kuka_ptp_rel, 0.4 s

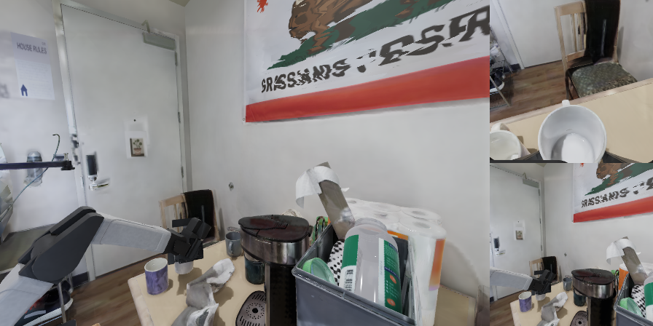R joints 11 136 104 -11 -56 -35, 528 234 102, 24 89 -39, 96 -28 -5, 69. Camera 276 -463 562, 62 77 -13, 78 -63 -1

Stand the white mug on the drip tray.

PTP_REL {A1 -0.01, A2 -2.02, A3 2.26, A4 -2.90, A5 2.08, A6 2.88}
GRIP(27.8)
